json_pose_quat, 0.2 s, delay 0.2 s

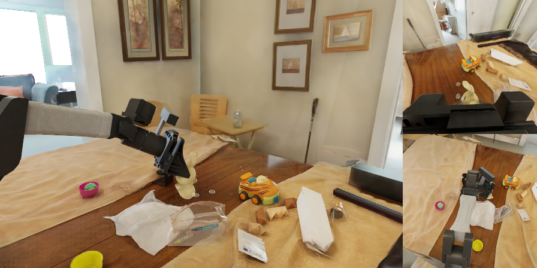R 624 109 111, 81 -35 -46, -40 -92 0, 40. Camera 202 -449 424, 63 72 -28, 75 -66 0
{"arm": {"position": [0.624, 0.109, 0.111], "rotation": [0.105, 0.838, -0.173, 0.507], "gripper": 0.040}}

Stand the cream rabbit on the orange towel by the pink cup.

{"arm": {"position": [0.582, 0.166, 0.160], "rotation": [0.048, 0.849, -0.084, 0.520], "gripper": 0.028}}
